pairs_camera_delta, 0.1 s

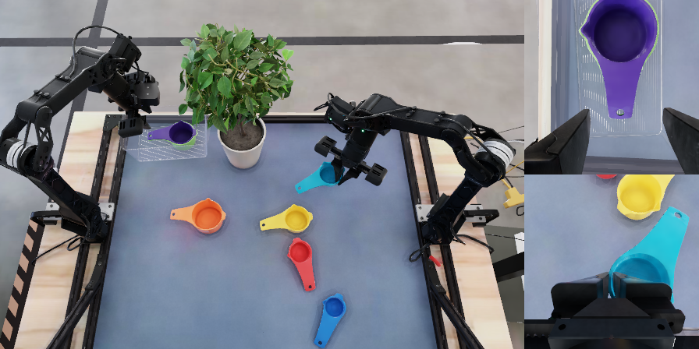R 205 18 1018, -24 71 66, -83 -50 24, 4. L -314 -153 1044, 25 38 89, 7 91 -41, 48. Camera 1027, 1 -42 -91

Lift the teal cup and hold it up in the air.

R: position x=-43 y=+16 z=-12 rotation rx=+0.0 ry=+1.4 rz=+4.2 grip=-4 | L: position x=+0 y=+0 z=+0 grip=+1
